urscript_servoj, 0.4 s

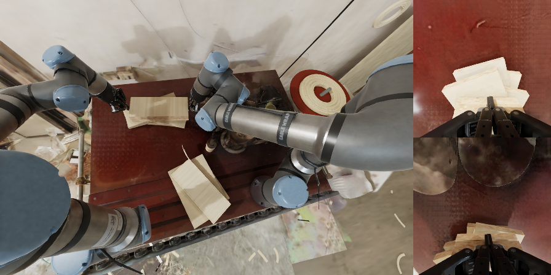R joints -51 -103 -116 -38 101 140, 482 -74 105, 4 29 -96, -99 16 1, 0. L joints -83 -104 -110 -61 74 -74, 531 226 102, -4 -28 -96, 99 -15 0, 0. Camera 97 5 776, 30 -18 -94, -22 -97 11
servoj([-0.8850, -1.8060, -2.0197, -0.6643, 1.7694, 2.4356]) # right
rq_move(254) # right
servoj([-1.4434, -1.8212, -1.9121, -1.0658, 1.2910, -1.2870]) # left
rq_move(255) # left

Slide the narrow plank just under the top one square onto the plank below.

servoj([-0.8944, -1.8055, -2.0216, -0.6624, 1.7772, 2.4193]) # right
rq_move(255) # right
servoj([-1.4398, -1.8186, -1.9218, -1.0609, 1.2853, -1.2867]) # left
